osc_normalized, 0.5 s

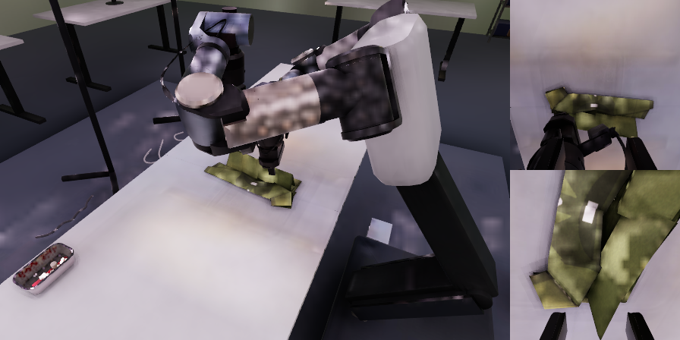R 249 2 106, -8 -17 -98, 21 -97 15, 45. L 321 152 320, 0 0 -100, 100 1 0, 45. Camera -84 792 755, 36 -70 -61, -89 -46 0

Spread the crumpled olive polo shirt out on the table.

[-0.168, 0.194, -0.168, -0.037, 0.020, 0.660, -1.00, 0.000, 0.000, 0.000, 0.000, 0.000, 0.000, -1.00]
